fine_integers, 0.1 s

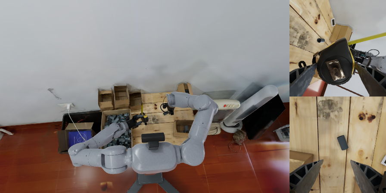R 431 -205 132, 5 -1 -100, 100 3 5, 52. L 342 36 201, 41 -86 -30, 33 -17 93, 72. Camera -115 48 1461, 47 -3 -88, -7 -100 -1
43103,-20500,13231,21539,22273,526,5182,34218,3639,20059,17757,6253,1481,7166

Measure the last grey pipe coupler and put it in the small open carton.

43980,-19710,11072,19929,23915,198,5226,34216,3636,20069,17762,6234,1495,5814
